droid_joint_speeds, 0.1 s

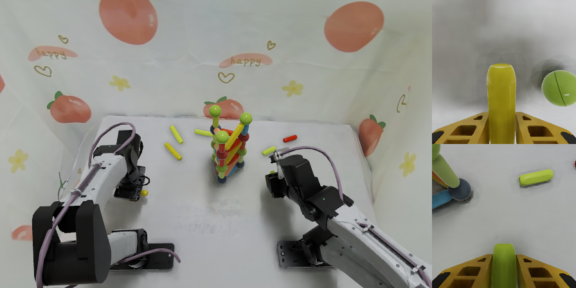R joints 29 41 20 -27 8 12, 212 -155 85, 64 21 -74, 27 -96 -5, 17. L joints 2 72 39 -55 -9 -82, 184 283 53, 3 16 -99, 99 -11 1, 17. Camera -124 20 829, 52 0 -85, -1 -100 -1

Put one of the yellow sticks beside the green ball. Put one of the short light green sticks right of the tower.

[0.25, 0.11, -0.17, 0.00, 0.31, 0.39, 0.88, 0.01, 0.06, -0.10, 0.15, 0.01, -0.05, 0.87]
